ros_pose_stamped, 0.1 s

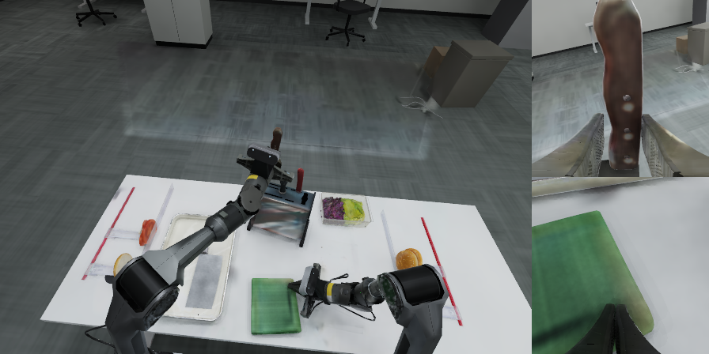R 241 -70 36, 26 78 -56, 95 -30 1, 0. L 503 23 376, 96 -26 -6, -27 -96 -11, 26. Camera -57 24 897, 66 2 -75, 6 -100 3
right_pose: {position: {x: 0.2414, y: -0.0703, z: 0.0357}, orientation: {x: -0.712, y: -0.525, z: -0.380, w: 0.270}}
right_gripper: {position: 0.0000}
left_pose: {position: {x: 0.5029, y: 0.0228, z: 0.3755}, orientation: {x: 0.715, y: -0.137, z: 0.683, w: 0.053}}
left_gripper: {position: 0.0265}

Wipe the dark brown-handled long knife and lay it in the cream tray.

right_pose: {position: {x: 0.2376, y: -0.0724, z: 0.0292}, orientation: {x: -0.716, y: -0.530, z: -0.367, w: 0.267}}
left_pose: {position: {x: 0.4982, y: 0.0296, z: 0.4311}, orientation: {x: 0.701, y: -0.129, z: 0.699, w: 0.047}}
left_gripper: {position: 0.0000}
